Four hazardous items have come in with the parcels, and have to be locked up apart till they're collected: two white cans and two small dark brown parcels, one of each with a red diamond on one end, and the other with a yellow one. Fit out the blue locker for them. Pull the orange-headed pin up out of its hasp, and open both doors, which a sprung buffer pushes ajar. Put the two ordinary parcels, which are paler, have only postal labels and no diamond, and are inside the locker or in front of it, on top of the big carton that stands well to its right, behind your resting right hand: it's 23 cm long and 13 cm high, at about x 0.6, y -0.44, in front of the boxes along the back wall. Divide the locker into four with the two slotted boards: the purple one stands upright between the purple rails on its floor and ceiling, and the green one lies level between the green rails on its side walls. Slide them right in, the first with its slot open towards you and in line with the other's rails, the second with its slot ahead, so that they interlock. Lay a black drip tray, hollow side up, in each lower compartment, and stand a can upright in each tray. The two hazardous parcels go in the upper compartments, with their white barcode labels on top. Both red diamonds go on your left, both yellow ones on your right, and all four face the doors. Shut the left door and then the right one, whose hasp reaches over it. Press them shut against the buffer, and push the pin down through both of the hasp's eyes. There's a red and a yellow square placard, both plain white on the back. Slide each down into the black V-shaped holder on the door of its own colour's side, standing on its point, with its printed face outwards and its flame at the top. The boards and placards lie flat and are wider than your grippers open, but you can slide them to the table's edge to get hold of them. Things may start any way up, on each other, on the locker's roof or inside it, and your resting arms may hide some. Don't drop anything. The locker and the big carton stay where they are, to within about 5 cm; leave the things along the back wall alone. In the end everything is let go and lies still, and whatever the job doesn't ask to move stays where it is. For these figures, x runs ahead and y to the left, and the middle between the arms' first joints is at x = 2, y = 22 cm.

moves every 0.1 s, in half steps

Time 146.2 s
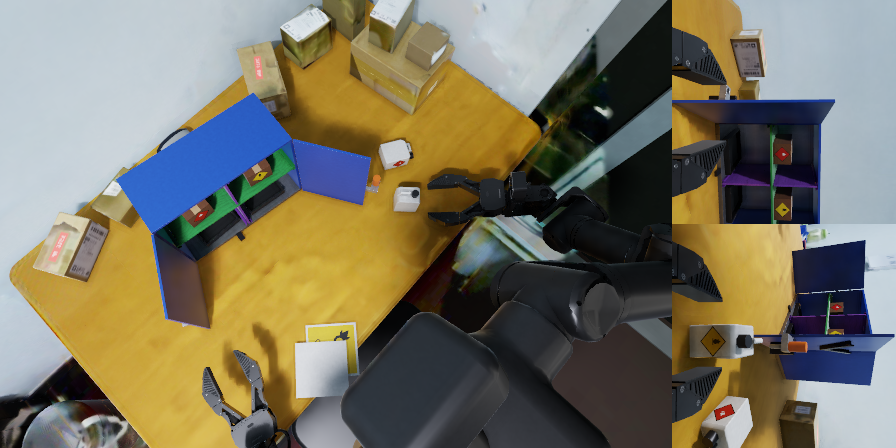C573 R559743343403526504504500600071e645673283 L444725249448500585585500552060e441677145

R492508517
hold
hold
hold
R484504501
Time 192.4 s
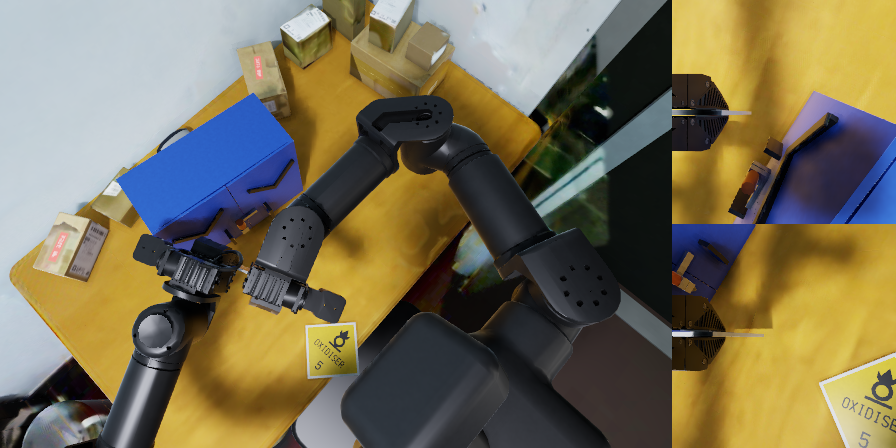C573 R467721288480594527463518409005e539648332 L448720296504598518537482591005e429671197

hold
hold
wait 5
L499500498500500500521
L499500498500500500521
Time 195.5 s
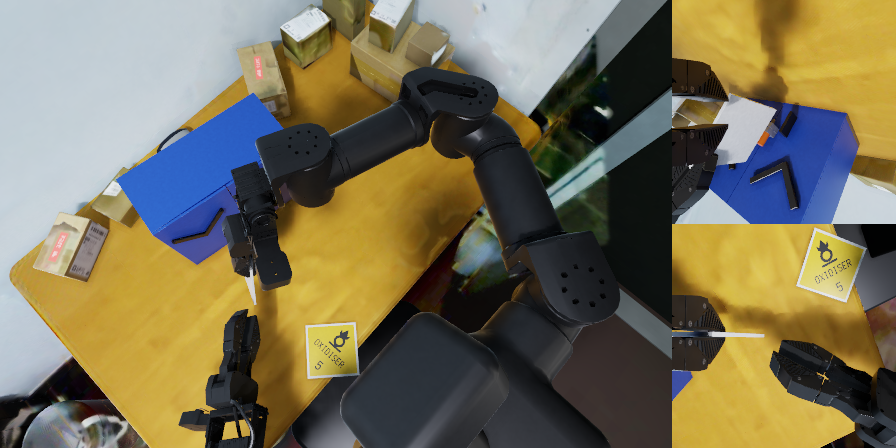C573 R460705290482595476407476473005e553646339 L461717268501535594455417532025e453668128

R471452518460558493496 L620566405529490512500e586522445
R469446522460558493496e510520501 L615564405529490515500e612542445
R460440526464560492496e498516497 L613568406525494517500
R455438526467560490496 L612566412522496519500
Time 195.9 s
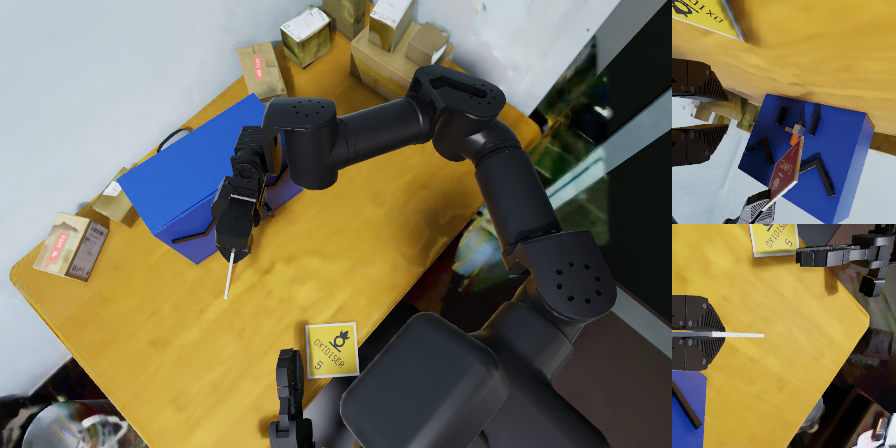C573 R453694295474588460404482521005e554648338 L483727250492511599468406508025e472674119

R448434531474562488496 L609572418517498523500
R443430537477564486496 L610576423513500525500
R435430544484564489496 L602580433507502529500
R431434549491562489496 L596586442499504529500e600532508
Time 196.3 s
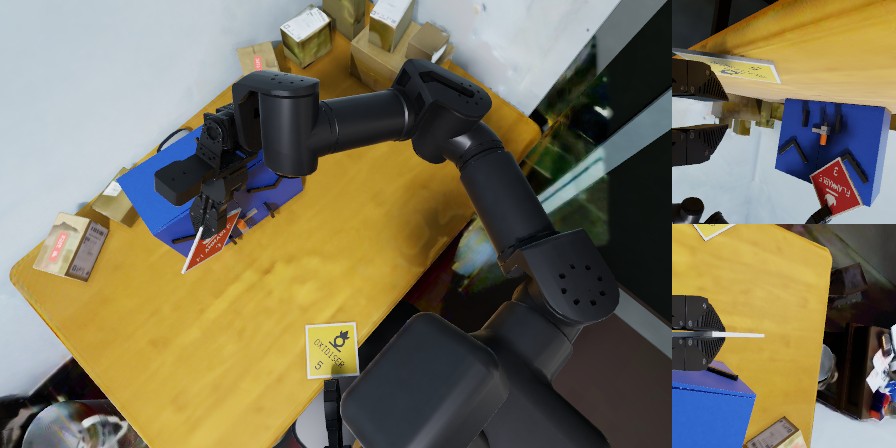C573 R441682304464586462424496564005e545644335 L504740236492500600488401499025e491682118

R441448542495550492496 L574572455499502524500e586526512
R452458533498540494496 L556564462496500519500
R474478519500520496496 L530536481498500511500
R489490502 L511512495
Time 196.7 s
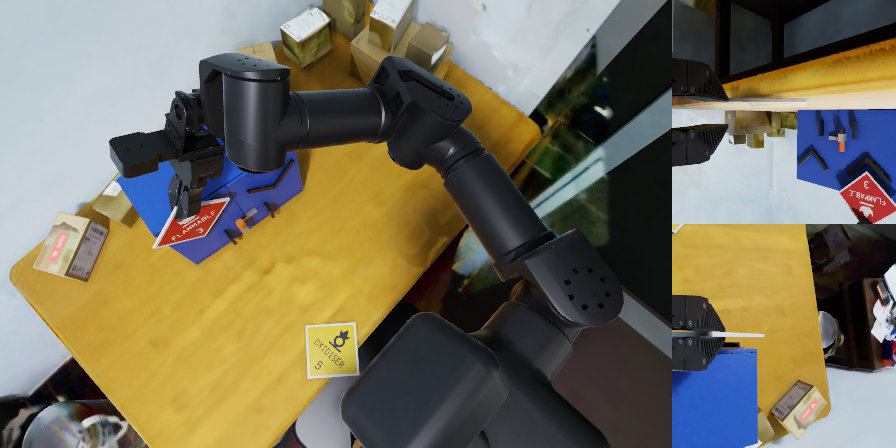C573 R434676309460587470440500580005e536638330 L514750230493501600499400501025e502685119

hold
hold
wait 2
R494506509
R489510516
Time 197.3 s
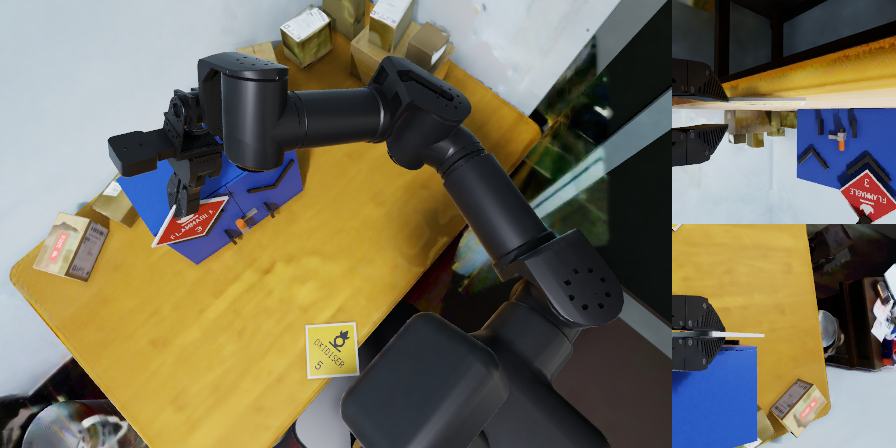C573 R433676310460587470440500580005e535638330 L514750230493500600499400500025e502685120

R489514519
R489514519
R493508512
R498504504
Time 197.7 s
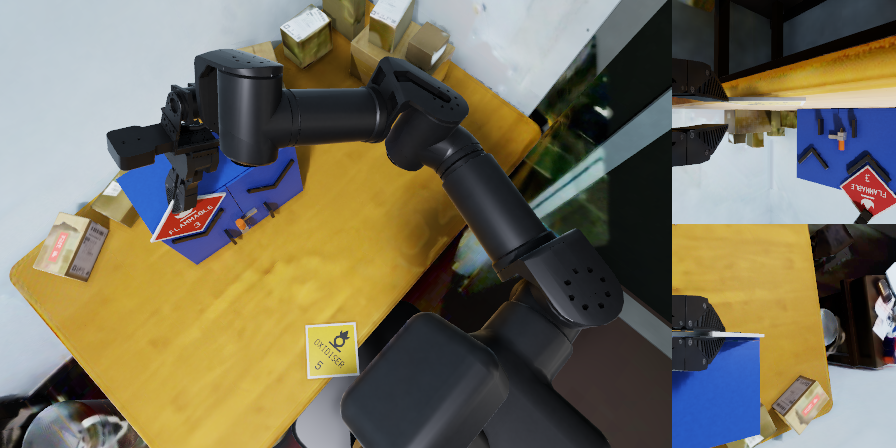C573 R431678313461587469439500580005e535638329 L514750230493500600499400500025e502686120

R498510501
R499520503
R499526503
R501524502
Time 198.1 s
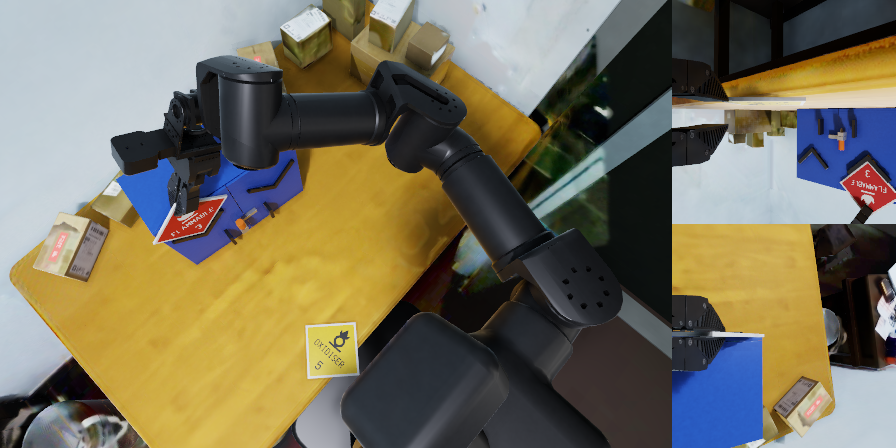C573 R431682313461587470439500580005e535640329 L514750230493500600499400500025e502686120

R501514502
R499504503
hold
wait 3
R499500503500500500518 L501506509
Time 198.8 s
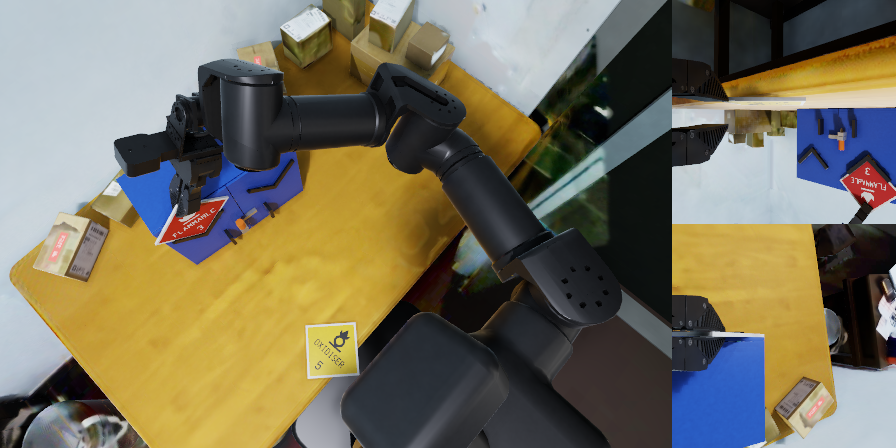C573 R431683313461587469439501580005e535641330 L514750230493500600500400500025e503686120

R499500503500500500518 L504514517
R510478508500500500515 L502522525
R522458512500500500506 L499528529
R522450517 L495518541
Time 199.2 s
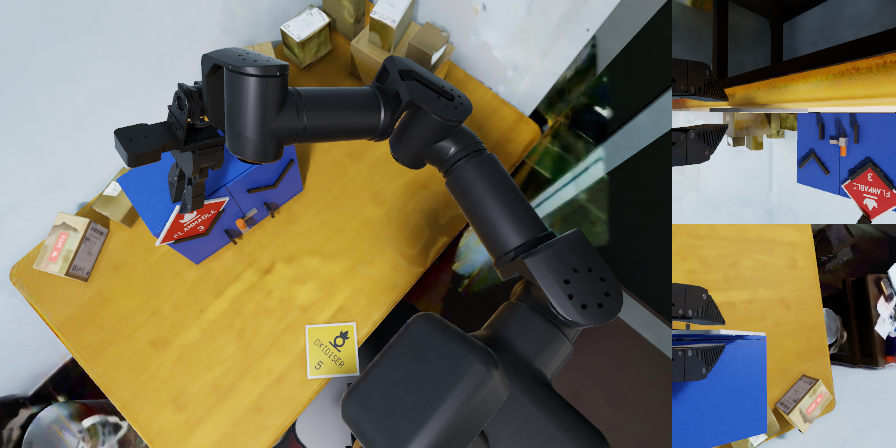C573 R433678315460587470440500580021e537638331 L514754236493500600499400500025e505690123

R521454515 L496508550
R514474508 L497500552
R507492503 L496498550
R502502496 L498496530500502500475
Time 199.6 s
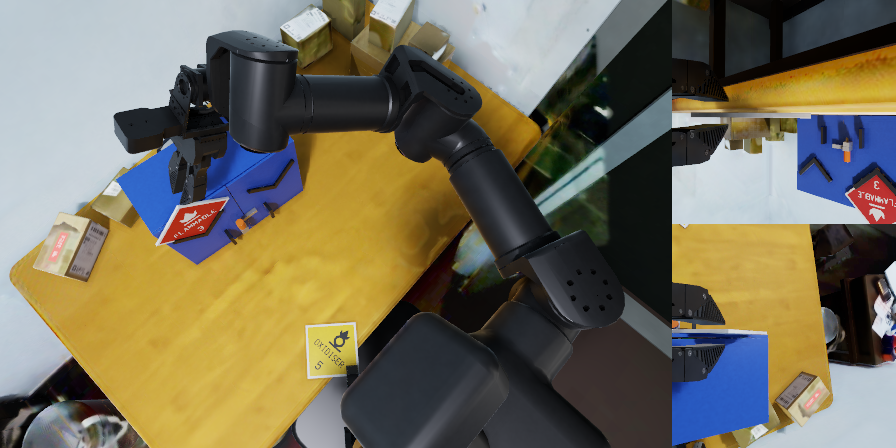C573 R435673317460587470440499580021e538635332 L513755245493500600500400500022e506694127

R502502496 L499496510500502500476
R502502496 L500500500500500500483
R502504496
R502504496
R502502496
R502502496
R502502496
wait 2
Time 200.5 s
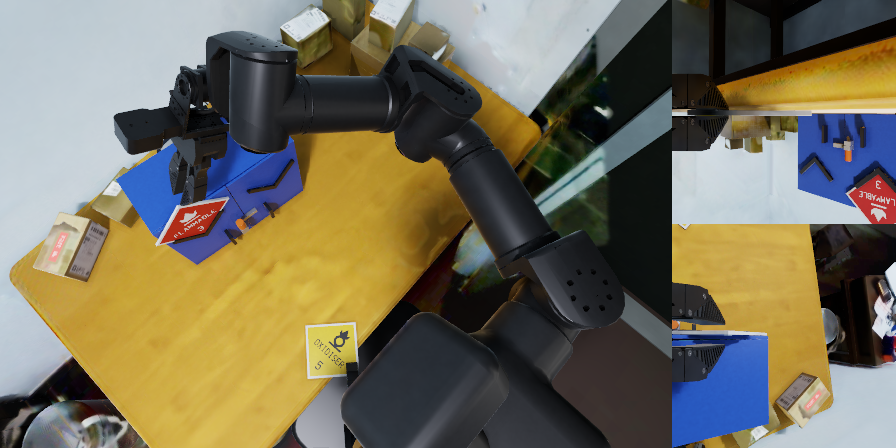C573 R435673317460587470440500580021e539636332 L513754246493500600500400500005e506694127

hold
hold
R516502506480500510500 L498470501
R530504514464502521500 L498440501501500502496
R548508531446506530500 L478410510516500514496
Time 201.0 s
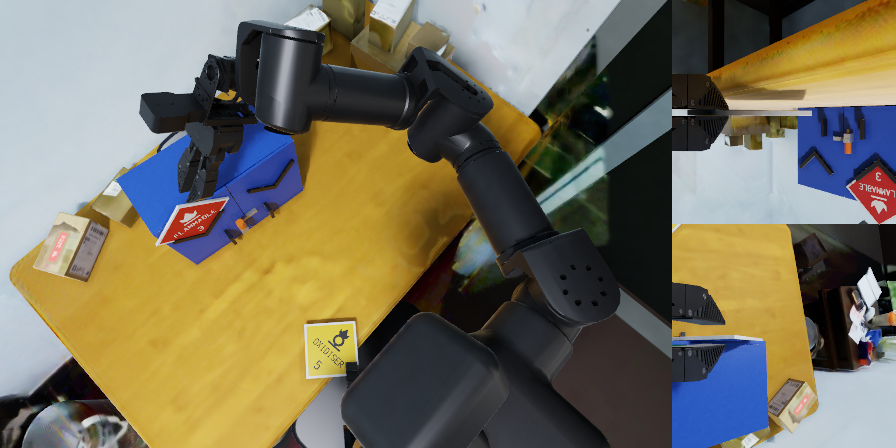C573 R439673317452576455439508579021e548645336 L513747246493499600502400499005e504692125

R557506526437502535500 L461406518524500523496
R571508533435502539500 L438402530530496533496
R576506530435498539500 L428396539534494538496e491516513
R590508526438494540500 L421400548529492538496e493522519
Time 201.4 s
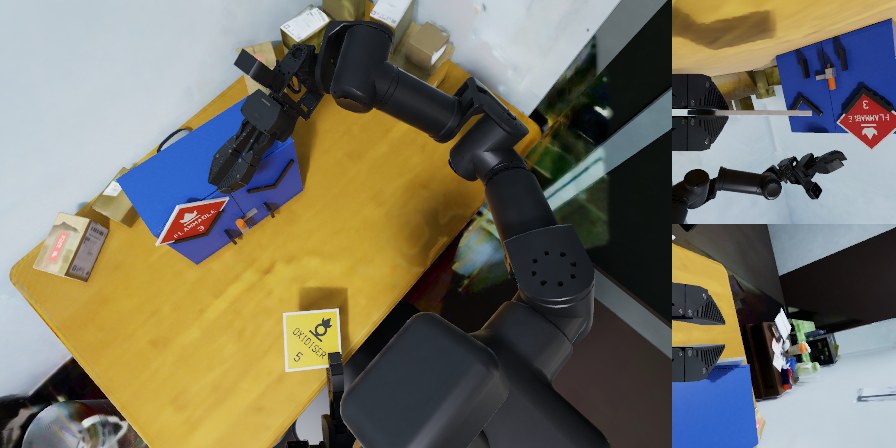C573 R453671321438531428431523569021e570667337 L501728252494477597525405479005e501694126

R598508523439494539500 L421404551526492538496
R611514517437492535500e583594447 L423400554525490536496
R618518510436490534500e570590439 L423398558525490536496
R596522494433498529500 L433394562525488536496
